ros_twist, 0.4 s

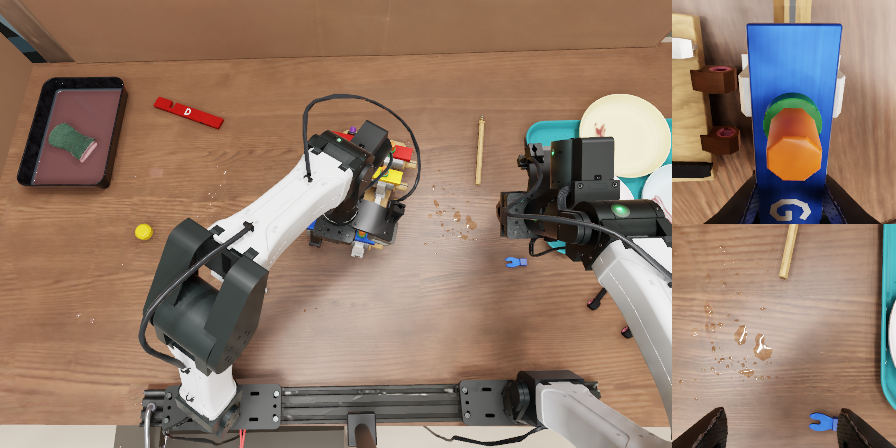R 299 -247 157, 42 1 -91, 2 -100 0, 52. L 298 46 82, -4 3 -100, -97 26 5, 26. Camera 63 38 795, 33 2 -95, -2 -100 -3

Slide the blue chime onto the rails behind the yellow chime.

right_twist: {linear: {x: 0.000, y: 0.000, z: 0.002}, angular: {x: 0.00, y: -0.01, z: 0.00}}
right_gripper: {position: 0.052}
left_twist: {linear: {x: 0.007, y: -0.002, z: -0.022}, angular: {x: 0.01, y: 0.00, z: 0.00}}
left_gripper: {position: 0.000}
